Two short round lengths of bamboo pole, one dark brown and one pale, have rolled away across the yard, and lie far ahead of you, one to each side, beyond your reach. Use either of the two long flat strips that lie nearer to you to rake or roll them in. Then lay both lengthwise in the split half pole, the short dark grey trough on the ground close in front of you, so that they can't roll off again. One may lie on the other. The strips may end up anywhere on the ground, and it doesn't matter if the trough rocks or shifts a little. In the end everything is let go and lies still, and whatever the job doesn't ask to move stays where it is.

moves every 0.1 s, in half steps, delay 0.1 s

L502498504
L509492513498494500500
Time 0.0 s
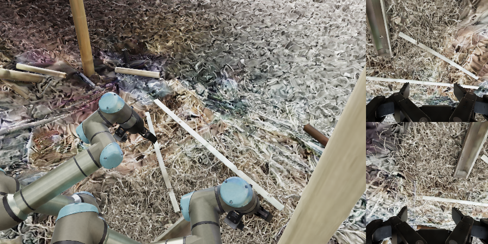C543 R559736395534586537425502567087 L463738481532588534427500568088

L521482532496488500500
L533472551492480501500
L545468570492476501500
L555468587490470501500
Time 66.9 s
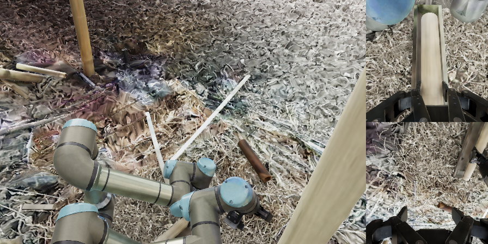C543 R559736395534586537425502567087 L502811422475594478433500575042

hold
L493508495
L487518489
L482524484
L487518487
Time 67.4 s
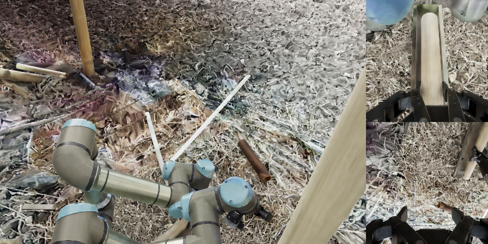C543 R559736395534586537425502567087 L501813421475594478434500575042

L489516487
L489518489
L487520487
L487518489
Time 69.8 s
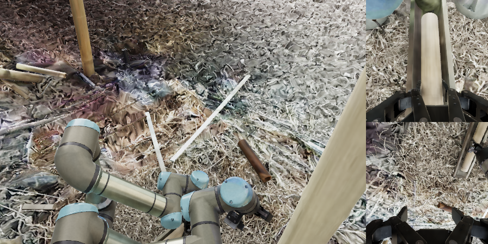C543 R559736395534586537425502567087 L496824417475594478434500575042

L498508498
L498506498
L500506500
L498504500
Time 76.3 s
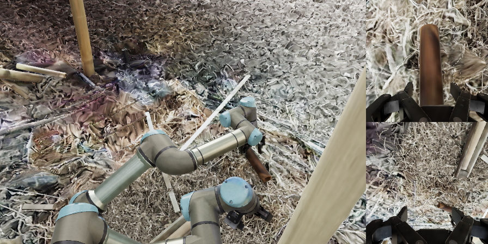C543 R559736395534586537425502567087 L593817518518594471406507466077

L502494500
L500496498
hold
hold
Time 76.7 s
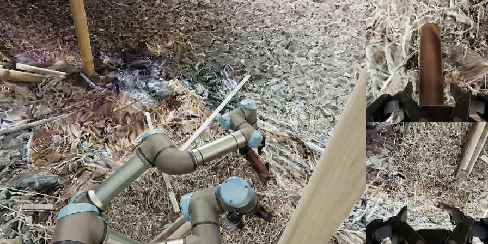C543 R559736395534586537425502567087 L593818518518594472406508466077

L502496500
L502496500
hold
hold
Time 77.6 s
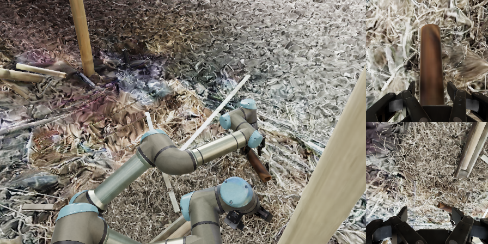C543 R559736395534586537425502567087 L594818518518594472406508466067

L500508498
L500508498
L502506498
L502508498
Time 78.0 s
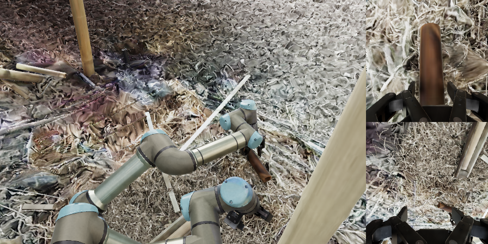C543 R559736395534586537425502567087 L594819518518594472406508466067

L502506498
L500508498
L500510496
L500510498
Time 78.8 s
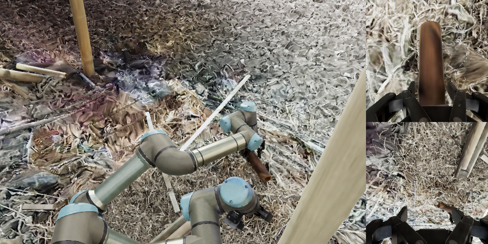C543 R559736395534586537425502567087 L594821517518594472406508466067

L502504498
L502504498
L502506498
L502506498
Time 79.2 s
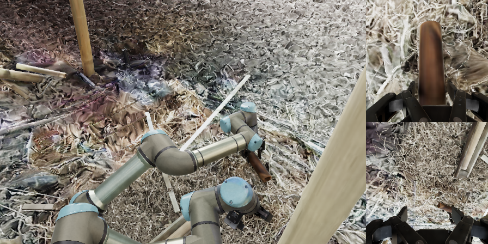C543 R559736395534586537425502567087 L594822517518594472406508466067

L502508498
L500508498
L500506500
L498504500
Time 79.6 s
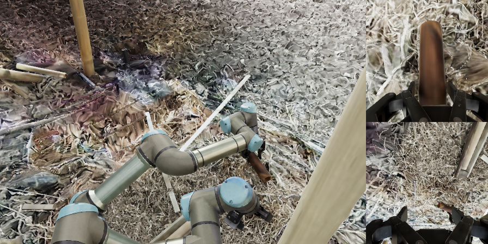C543 R559736395534586537425502567087 L595822516519594472406508466067

hold
hold
hold
hold
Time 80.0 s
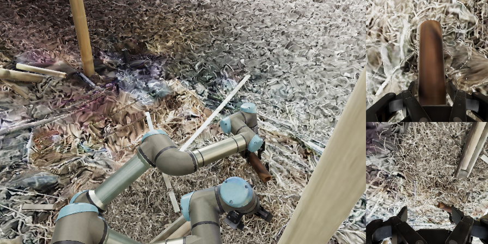C543 R559736395534586537425502567087 L594822516518594472406508466067

L500500500500500502460
L500498500500500502460
L500498500500500502460
L500502500500500500460
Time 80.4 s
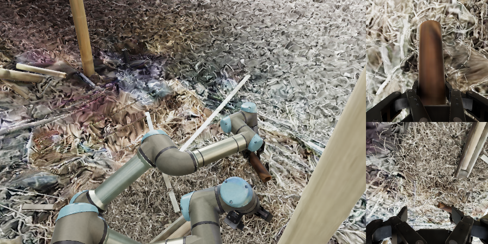C543 R559736395534586537425502567087 L594822516518594472406507466053

L502502500500500500460
L502502500500500500460
L497460494
L493418491
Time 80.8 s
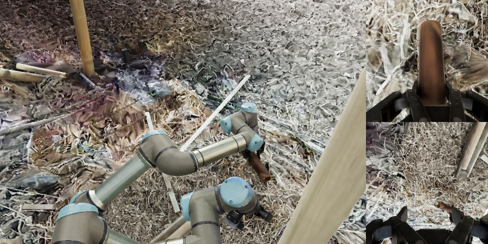C543 R559736395534586537425502567087 L594822516517594472406507466053

L482384478
L471384471
L462390462
L462394462
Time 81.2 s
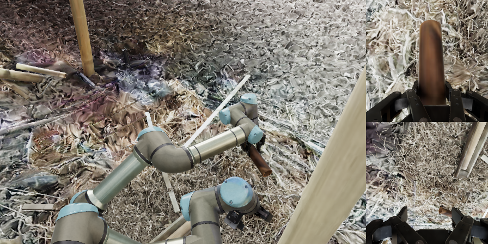C543 R559736395534586537425502567087 L590803512517594472406507466053

L477432474
L491470489
hold
hold
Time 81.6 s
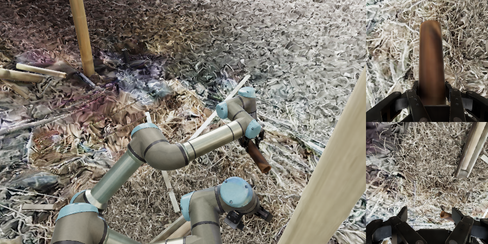C543 R559736395534586537425502567087 L586792509518594472406507466053

hold
L500500496500502500490
L496498484500506498490
L490496465500512498490
L484490445500518496490
L479488430500524496490
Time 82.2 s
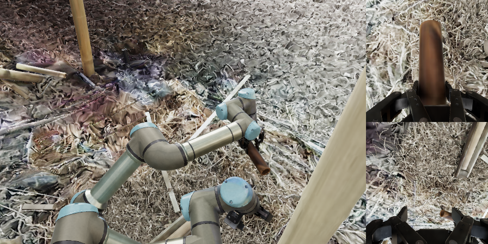C543 R559736395534586537425502567087 L585793505517594471405508470053

L469490415499530494490
L460490402499534494490
L447492389499538494490
L434496382499540492490
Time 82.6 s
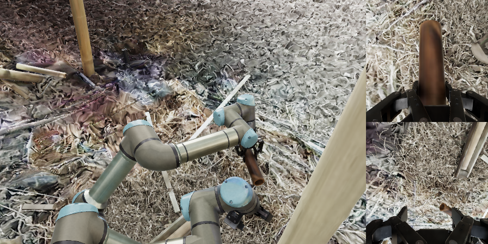C543 R559736395534586537425502567087 L579792489514594468401510488053

L421500375499544492490
L408508371499546490490
L396512370499546490490
L384520371497546490490
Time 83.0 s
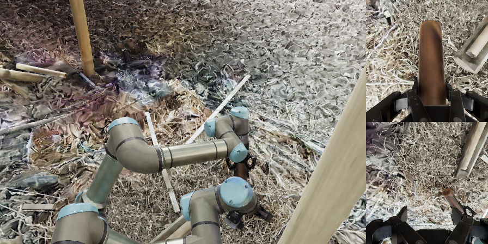C543 R559736395534586537425502567087 L565793466509593464402515516053

L375524374497546490490
L369532381495546490490
L366536389497544490490
L365540399495542490490
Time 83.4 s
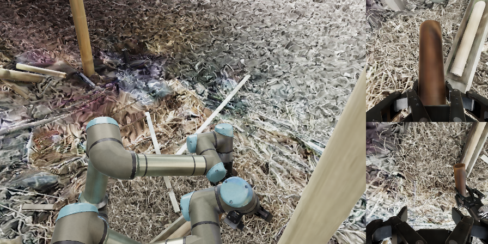C543 R559736395534586537425502567087 L542798444503592460412521543053

L368540409497538490490
L373542420495534492490
L384540431497532492490
L398538444495528494490
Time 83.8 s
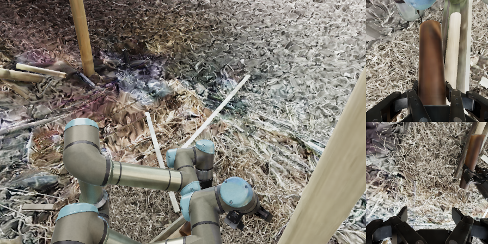C543 R559736395534586537425502567087 L518806428498591458426527561053

L417530456497522494490
L438524468498516496490
L462514482500510496490
L483506492
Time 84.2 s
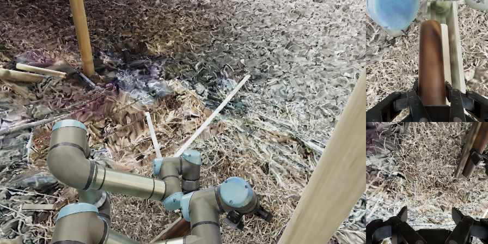C543 R559736395534586537425502567087 L504811420495590457436530570053

L496500498
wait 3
L498504500
L498510500
L500512500
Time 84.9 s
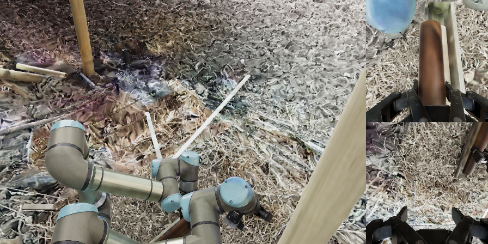C543 R559736395534586537425502567087 L502812420495590457437531571053

L500512500
L500510500
L498510500
L498510500
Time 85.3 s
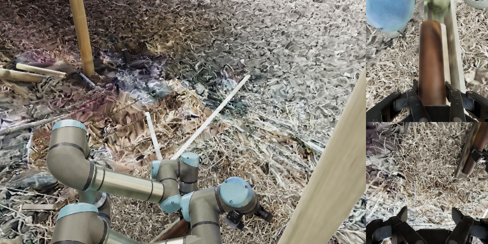C543 R559736395534586537425502567087 L502814420495590457437531571053

L498508500
L500508500
L500506500
L500508500
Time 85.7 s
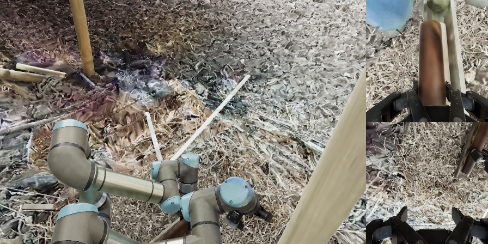C543 R559736395534586537425502567087 L502815420495590457437531571053

L498506500
L498508500498500500490
L498506498
L500508498
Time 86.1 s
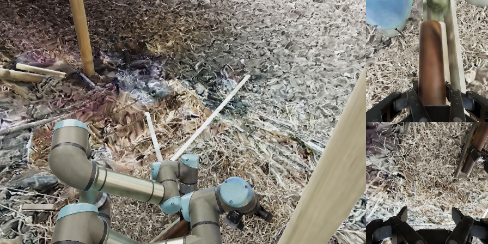C543 R559736395534586537425502567087 L502816420495590456437531571053

L500506500
L500506500
L498506500
L498506500
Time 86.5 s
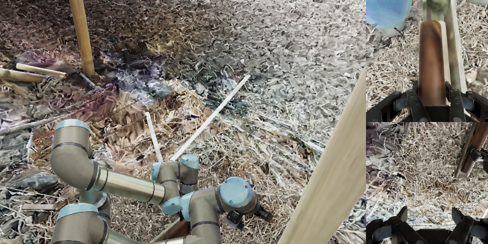C543 R559736395534586537425502567087 L502817420495590456437531571053

L500504500
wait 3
L500502500
L500504500
L500506498
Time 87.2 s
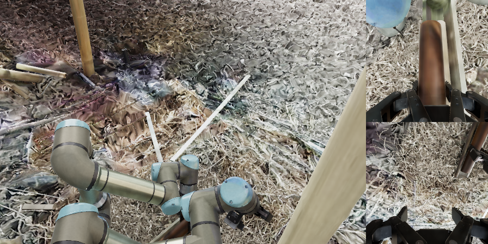C543 R559736395534586537425502567087 L502818420495590456437531571053

L500506498
L500506498
L500506498
L498508498
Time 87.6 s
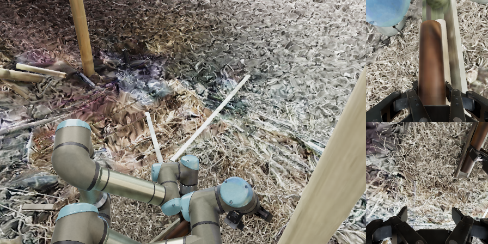C543 R559736395534586537425502567087 L503818419495590456437531571053

L498508498
L498506498
L500506498
L500506498
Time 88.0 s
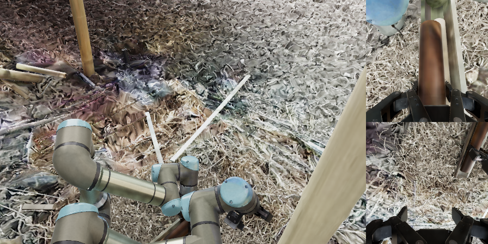C543 R559736395534586537425502567087 L502819419495590456437531571053

L500508498
L500506498
L500508498
L500506500
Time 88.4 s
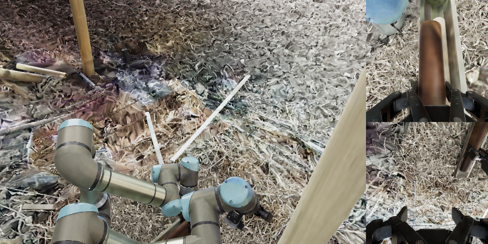C543 R559736395534586537425502567087 L503820419495590456437531571053

L498508500
L498504500
hold
L500500500
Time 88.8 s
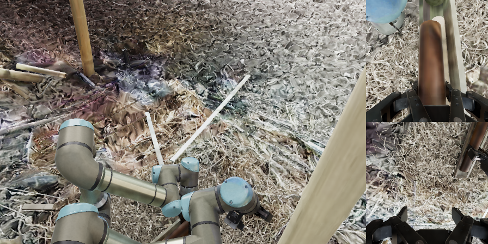C543 R559736395534586537425502567087 L503821419495590456437531571053

hold
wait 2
L500500500500500500516
L500500500500500500516
L500500500500500500516
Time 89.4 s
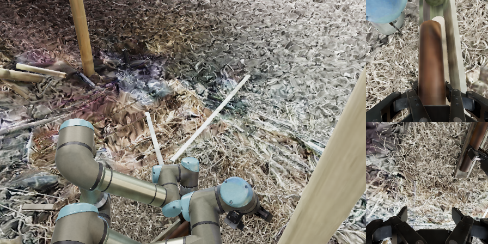C543 R559736395534586537425502567087 L503821419495590456437531571056

L500500500500500500511
hold
hold
L502464518
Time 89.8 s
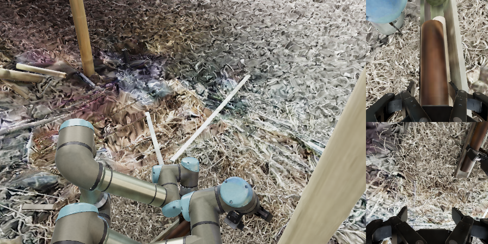C543 R559736395534586537425502567087 L503821419495590456437531571069

L504428536
L505404554
L504408556
L504410560
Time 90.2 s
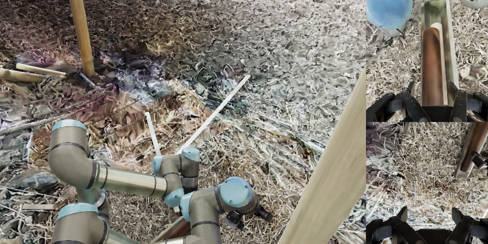C543 R559736395534586537425502567087 L503809426495590456437531571069

L504410562
L504412562
L504412562
L504414562
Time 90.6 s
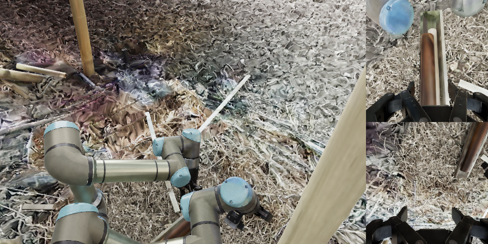C543 R559736395534586537425502567087 L504793437495590456437531571069

L504412564
L502446540
L500478516
hold
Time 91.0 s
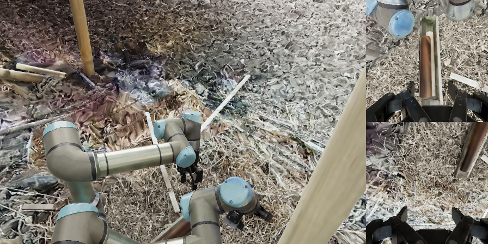C543 R559736395534586537425502567087 L505780446495590456437531571069

hold
hold
hold
hold
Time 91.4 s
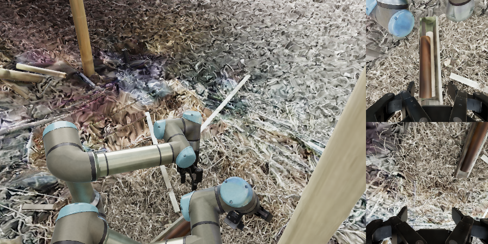C543 R559736395534586537425502567087 L505780446495590456437531571069

hold
hold
hold
hold
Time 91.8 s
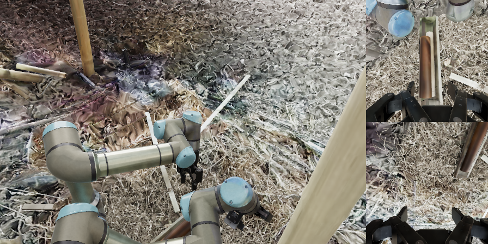C543 R559736395534586537425502567087 L505780446495590456437531571069

hold
hold
hold
hold
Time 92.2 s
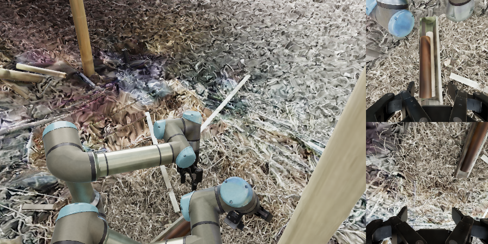C543 R559736395534586537425502567087 L505780446495590456437531571069

done
